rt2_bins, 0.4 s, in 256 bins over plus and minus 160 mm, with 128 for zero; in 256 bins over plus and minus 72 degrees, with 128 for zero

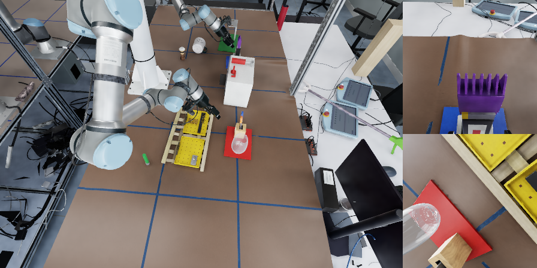R 452 -388 140, 56 -2 -83, -57 71 -41, 80. L 557 287 157, 71 0 -70, 1 -100 2, 59. Camera 422 -1125 1014, -3 57 -82, 100 8 1

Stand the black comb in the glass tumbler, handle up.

0 98 133 116 124 163 166 21 128 128 128 128 128 128 84
